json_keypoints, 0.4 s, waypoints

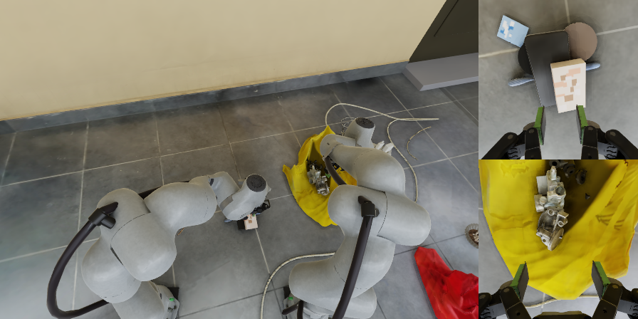R 527 -485 176, 0 0 -100, 42 -91 0, 82. L 343 -72 114, 11 3 -99, 11 -99 -2, 42. Camera -128 4 1224, 57 -3 -82, -1 -100 3
{"right": {"points": [526.5, -485.3, 295.8, 505.6, -438.6, 175.7, 548.5, -531.6, 175.8]}, "left": {"points": [330.3, -75.0, 232.8, 346.2, -102.7, 113.0, 339.6, -40.8, 114.0]}}

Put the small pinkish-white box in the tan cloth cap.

{"right": {"points": [526.4, -485.3, 295.9, 505.4, -438.4, 175.9, 548.5, -531.8, 176.0]}, "left": {"points": [318.1, -120.1, 212.7, 349.0, -140.7, 89.3, 333.4, -49.4, 106.0]}}
